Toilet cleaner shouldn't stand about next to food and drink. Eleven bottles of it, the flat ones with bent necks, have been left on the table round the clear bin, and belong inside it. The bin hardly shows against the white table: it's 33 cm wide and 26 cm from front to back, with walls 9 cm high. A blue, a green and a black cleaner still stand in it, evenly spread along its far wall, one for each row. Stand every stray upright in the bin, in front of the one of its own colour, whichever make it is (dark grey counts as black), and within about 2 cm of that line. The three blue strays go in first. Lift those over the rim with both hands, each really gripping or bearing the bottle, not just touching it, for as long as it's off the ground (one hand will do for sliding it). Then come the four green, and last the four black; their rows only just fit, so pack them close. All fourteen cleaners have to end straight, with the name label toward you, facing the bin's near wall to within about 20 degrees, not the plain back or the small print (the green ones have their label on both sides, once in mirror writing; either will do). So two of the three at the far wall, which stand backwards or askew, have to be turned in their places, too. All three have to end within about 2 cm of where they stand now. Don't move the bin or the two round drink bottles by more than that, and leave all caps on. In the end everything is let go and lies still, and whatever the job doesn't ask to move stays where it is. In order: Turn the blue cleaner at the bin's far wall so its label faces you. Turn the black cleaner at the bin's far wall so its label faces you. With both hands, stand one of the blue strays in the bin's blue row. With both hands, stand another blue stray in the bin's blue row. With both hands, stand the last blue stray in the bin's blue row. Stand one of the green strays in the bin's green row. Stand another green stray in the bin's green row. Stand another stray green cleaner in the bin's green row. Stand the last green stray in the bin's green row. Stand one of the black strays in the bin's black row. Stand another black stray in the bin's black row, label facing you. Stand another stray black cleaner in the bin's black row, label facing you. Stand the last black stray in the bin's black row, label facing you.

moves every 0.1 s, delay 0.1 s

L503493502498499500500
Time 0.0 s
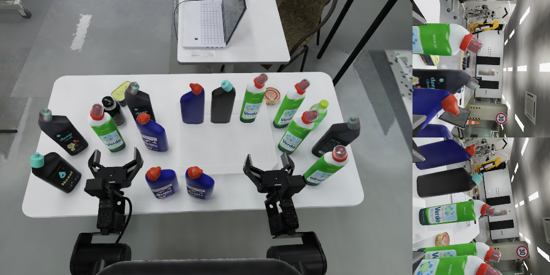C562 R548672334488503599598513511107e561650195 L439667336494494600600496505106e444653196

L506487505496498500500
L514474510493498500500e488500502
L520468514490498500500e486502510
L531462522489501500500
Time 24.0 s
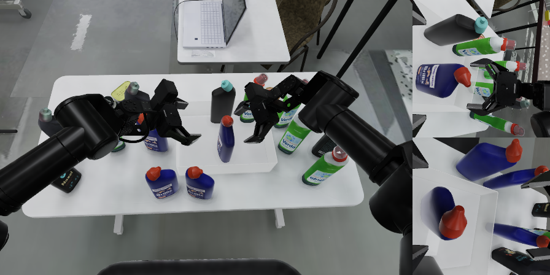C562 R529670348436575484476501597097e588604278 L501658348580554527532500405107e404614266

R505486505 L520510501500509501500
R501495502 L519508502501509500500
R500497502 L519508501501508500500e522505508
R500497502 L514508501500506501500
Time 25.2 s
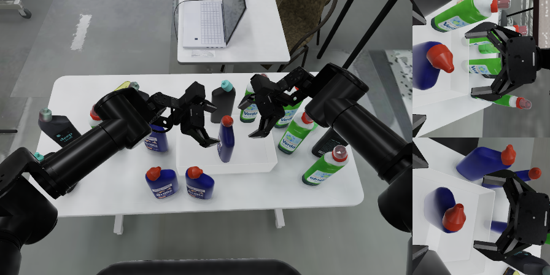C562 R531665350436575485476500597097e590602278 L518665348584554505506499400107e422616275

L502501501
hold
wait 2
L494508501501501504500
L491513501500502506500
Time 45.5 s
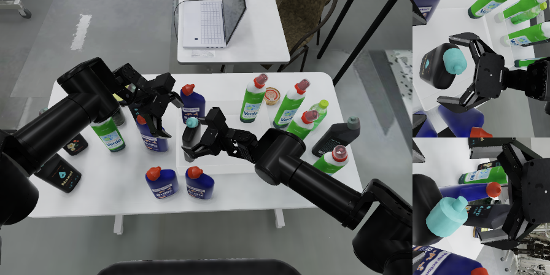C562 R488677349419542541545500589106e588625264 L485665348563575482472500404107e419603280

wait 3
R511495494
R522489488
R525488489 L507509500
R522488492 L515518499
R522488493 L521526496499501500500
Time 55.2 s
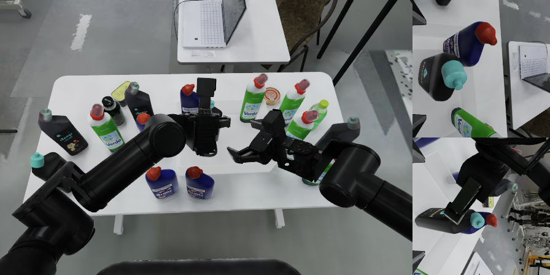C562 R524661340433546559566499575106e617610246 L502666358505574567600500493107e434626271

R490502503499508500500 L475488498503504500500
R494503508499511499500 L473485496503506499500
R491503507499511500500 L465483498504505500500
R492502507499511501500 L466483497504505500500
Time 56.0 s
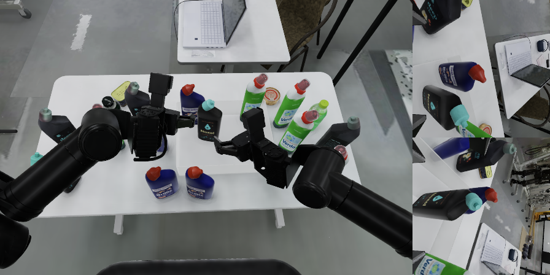C562 R520663347457548577587499549106e608619250 L479655355518568571597499476107e407620263

R493504508499511501500 L468484497503505500500
R491504509499513501500 L470485498503504500500
R492505511498517500500 L472485497503505499500
R487504510498517501500e463525508 L480491499502503500500
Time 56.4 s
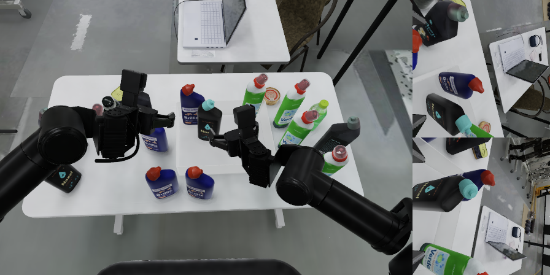C562 R519664352475549583595499530106e600626253 L468649353525565572595499468107e395615258

R485504510498517501500e460525507 L492496500
R483506508498518501500
R480506506498517501500
R479505503498514502500
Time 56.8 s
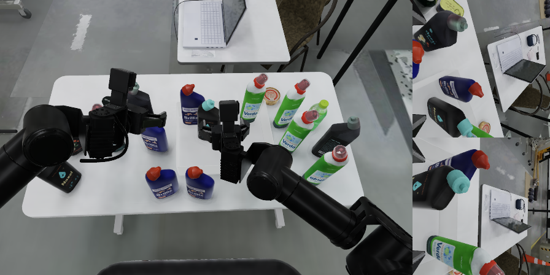C562 R515666356498551586600498503106e585634256 L464647353526564572594500467107e392613255

R480503501498511502500
R484502500498509501500
R489501500499506501500
R491500499499504501500
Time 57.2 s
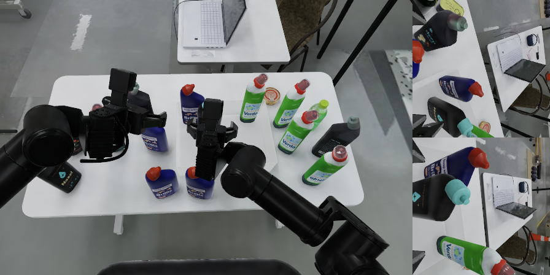C562 R509668356511553584599500487106e572638258 L464647353526564572594500467107e392613255

R493500499499503500500
R491500498499503500500
R492500498500503500500
R492500498500503501500
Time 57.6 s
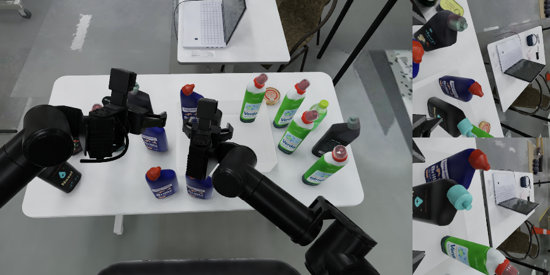C562 R507668356515554583598500482106e568638258 L464647353526564572594500467107e392613255

R495501498
R497501499
hold
hold
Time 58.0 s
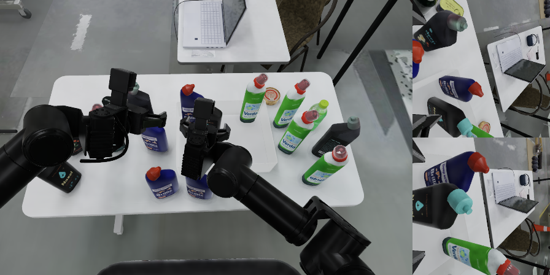C562 R505668356517554582598500480106e565639259 L464647353526564572594500467107e392613255

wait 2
R501507509
R504514519
R506516526
R506516529
R505513525
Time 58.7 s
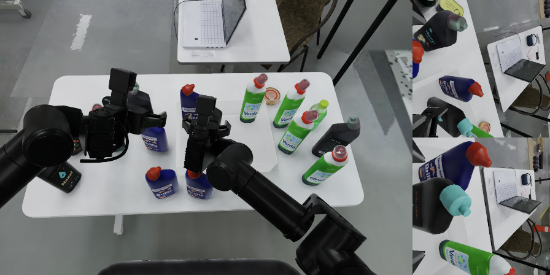C562 R507674363516555582598500480106e563637261 L464647353526564572594500467107e392613255

R504509520e495489513
R502503511500500500460e499492510
R501498505501499499460
R500499502500499499460
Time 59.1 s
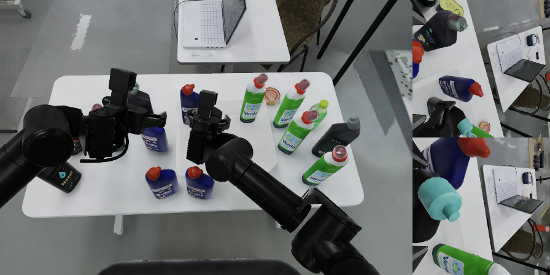C562 R508678369517555582598500480090e561635264 L464647353526564572594500467107e392613255

R500500501500500499460
R501499500500500500460
R501500500500500500460
R501492501
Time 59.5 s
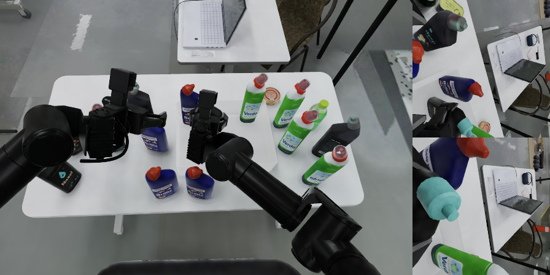C562 R508678370516555582598500480082e561634265 L464647353526564572594500467107e392613255

R501484502500499500490
R506484509501496500490
R511484517502494501490
R517489520502492501490
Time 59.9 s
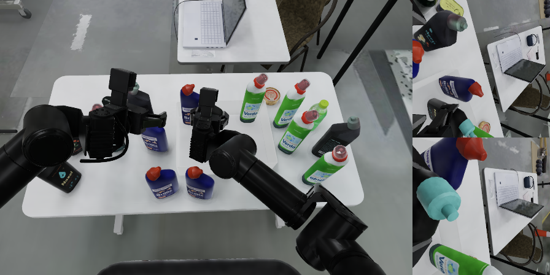C562 R509676370513556582599499485082e564633266 L464647353526564572594500467107e392613255

R517490521502492501490e522485510
R517491519502493500490e519485510
R514490517502494499490
R509492511502497500490
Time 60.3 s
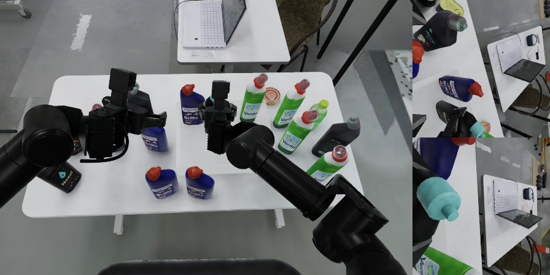C562 R514675376503556583600500497082e571629269 L464647353526564572594500467107e392613255

R506493509502498501490
R505494509501497501490
R507493510501497500490
R506492510
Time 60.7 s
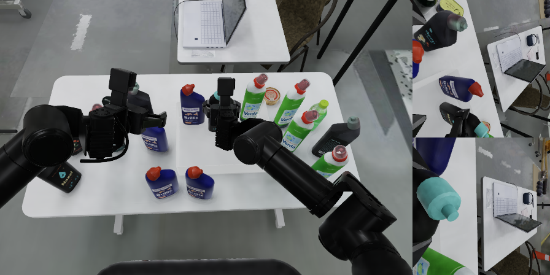C562 R517676379499556583600500502082e573627269 L464647353526564572594500467107e392613255

R505492509502498500490
R504492509502497500490
R504493508501498500490
R503493506
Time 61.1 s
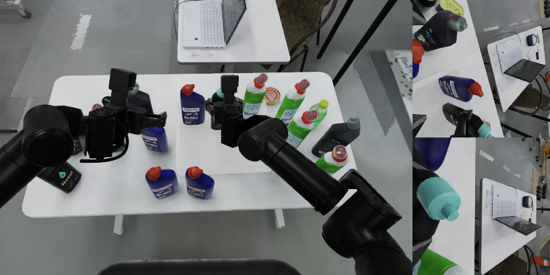C562 R519675381496556583600499506082e575626270 L464647353526564572594500467107e392613255

R500492504
R499493503
R498493504
R498492504
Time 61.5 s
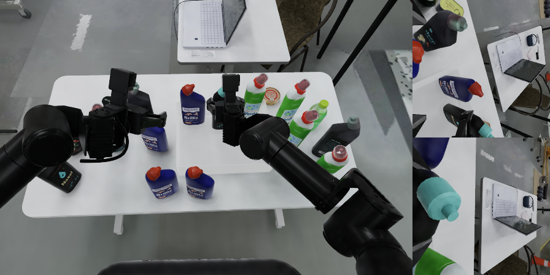C562 R520675382496556583600499506082e575625271 L464647353526564572594500467107e392613255

R499494503
R499496501
R499497501
R500498501
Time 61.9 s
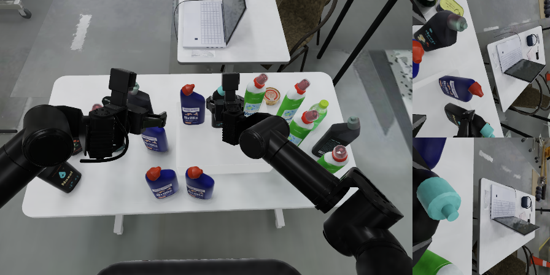C562 R519674382495555583600499506082e575625271 L464647353526564572594500467107e392613255

hold
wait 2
R500502506
R500504511
R499504511
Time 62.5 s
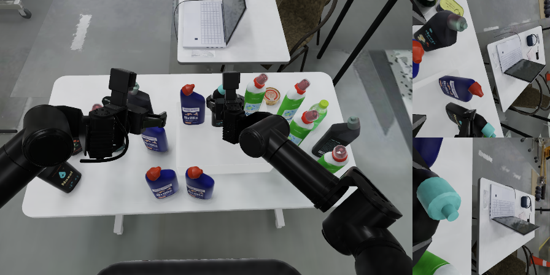C562 R519674384495555583600500506082e574625271 L464647353526564572594500467107e392613255

R498504508
R498506505
R498507504
R498508503
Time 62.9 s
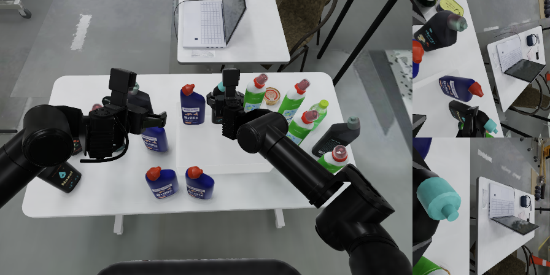C562 R519676387496555584600500505082e571624273 L464647353526564572594500467107e392613255

R498507503
R498506502
R498503501
R498502500
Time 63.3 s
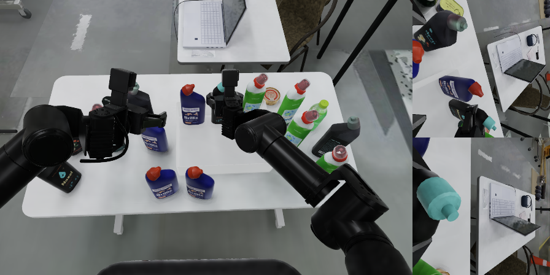C562 R519678389496555584600500505082e568624274 L464647353526564572594500467107e392613255

R498501499500500500514
R499501499500500500511
R499502499500500500509
R500506497
